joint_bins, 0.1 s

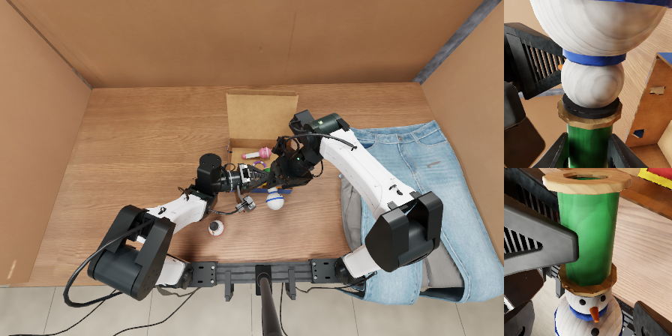R joints 23 100 82 -78 -37 8, 239 -45 182, -29 53 -80, 12 -81 -58, 57. L joints -22 93 30 42 56 108, 273 -16 162, 16 -96 -21, -4 20 -98, 25. Camera 43 25 826, 36 0 -93, -3 -100 -1

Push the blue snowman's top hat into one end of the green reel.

117 124 124 123 127 110 162 128 128 128 128 128 128 39
